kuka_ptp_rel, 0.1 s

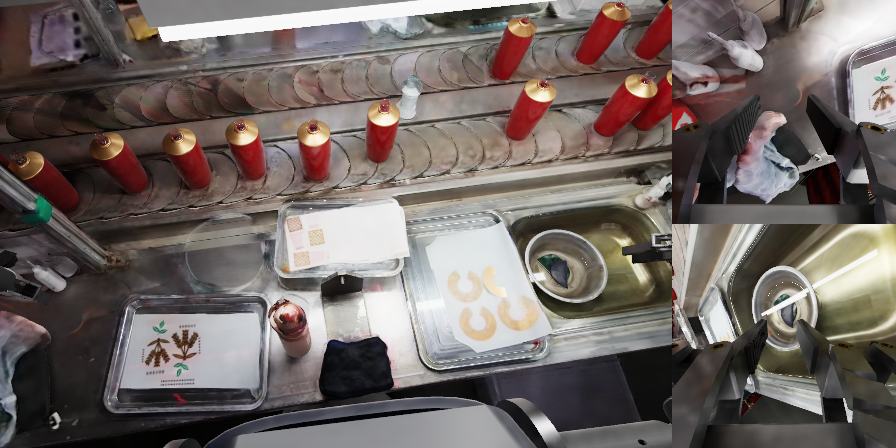R joints -105 21 118 -57 100 98 -16, 375 -718 231, 22 53 -82, -32 -75 -58, 35. L joints -104 -42 97 -110 -55 109 1, 412 615 287, 1 -4 -100, -38 -92 4, 53. Camera 70 15 1171, 44 -5 -90, -11 -99 0

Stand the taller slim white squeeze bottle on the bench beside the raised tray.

R: GRIP(36.1)
L: PTP_REL {A1 -3.58, A2 -0.25, A3 2.34, A4 4.44, A5 -0.05, A6 -1.14, A7 3.99}
L: GRIP(52.0)
